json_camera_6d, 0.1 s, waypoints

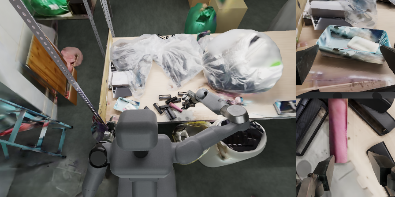R 314 70 1435, -29 33 90, 46 -78 43, 54. L -247 151 1314, 16 -68 71, 99 12 -11, 88. Camera 1339, -2 -51 -86
{"right": {"position": [0.314, 0.070, 1.435], "rotation": [-0.839, -0.538, -0.078, 0.458, -0.777, 0.432], "gripper": 0.054}, "left": {"position": [-0.247, 0.151, 1.314], "rotation": [0.013, -0.720, -0.694, 0.986, 0.123, -0.109], "gripper": 0.088}}

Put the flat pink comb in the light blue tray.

{"right": {"position": [0.305, 0.073, 1.431], "rotation": [-0.812, -0.578, -0.084, 0.497, -0.759, 0.421], "gripper": 0.054}, "left": {"position": [-0.247, 0.151, 1.314], "rotation": [0.013, -0.720, -0.694, 0.986, 0.123, -0.110], "gripper": 0.088}}
